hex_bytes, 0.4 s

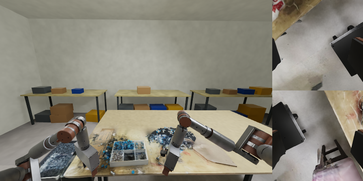R 173 518 413, -24 97 0, 45 11 88, 72. L -243 514 395, 5 100 6, 83 0 -56, 72. Base. Camera 634, 0 21 98, 100 -1 0

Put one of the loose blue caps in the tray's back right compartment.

8008008008008008000008008008008008008000028FD7CA800
